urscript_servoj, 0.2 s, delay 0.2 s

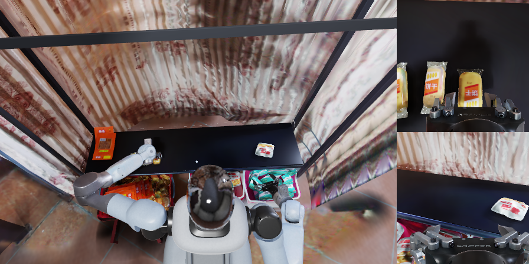R joints -113 75 71 136 20 -32 -39, 298 -311 184, 77 26 -58, 31 -95 -2, 103. L joints -6 -25 63 -99 -122 29 -46, 489 338 41, 33 4 -94, 9 -100 -1, 55. Camera -150 21 1424, 52 2 -86, 0 -100 -2
servoj([-1.9703, 1.3148, 1.2323, 2.3781, 0.3408, -0.5563, -0.6775]) # right
rq_move(0) # right
servoj([-0.1050, -0.4288, 1.1046, -1.7254, -2.1246, 0.5066, -0.8010]) # left
rq_move(118) # left

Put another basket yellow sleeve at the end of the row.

servoj([-0.0812, -0.2317, 1.1104, -2.0061, -2.1774, 0.3733, -0.9103]) # left
rq_move(117) # left
